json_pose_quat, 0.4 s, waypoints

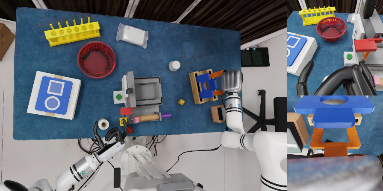R 475 -363 180, 10 -49 -86, 98 19 0, 49, tips -13 92 125, -29 132 148, -26 72 85, -38 80 64, -56 81 57. L 291 197 213, 76 8 -64, 10 -99 0, 92, tips 31 76 130, 46 158 137, 41 79 83, 54 82 67, 68 86 54. Camera 348 258 949, 6 -25 -97, 0 -97 25
{"right": {"position": [0.475, -0.363, 0.180], "rotation": [0.203, 0.613, 0.746, -0.165], "gripper": 0.049, "thumb": [-0.013, 0.092, 0.125], "index": [-0.029, 0.132, 0.148], "middle": [-0.026, 0.072, 0.085], "ring": [-0.038, 0.080, 0.064], "little": [-0.056, 0.081, 0.057]}, "left": {"position": [0.291, 0.197, 0.213], "rotation": [0.022, -0.905, -0.046, -0.421], "gripper": 0.092, "thumb": [0.031, 0.076, 0.130], "index": [0.046, 0.158, 0.137], "middle": [0.041, 0.079, 0.083], "ring": [0.054, 0.082, 0.067], "little": [0.068, 0.086, 0.054]}}

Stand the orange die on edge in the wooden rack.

{"right": {"position": [0.474, -0.363, 0.178], "rotation": [0.198, 0.613, 0.746, -0.168], "gripper": 0.068, "thumb": [-0.014, 0.088, 0.129], "index": [-0.028, 0.137, 0.148]}, "left": {"gripper": 0.098, "index": [0.046, 0.158, 0.138]}}
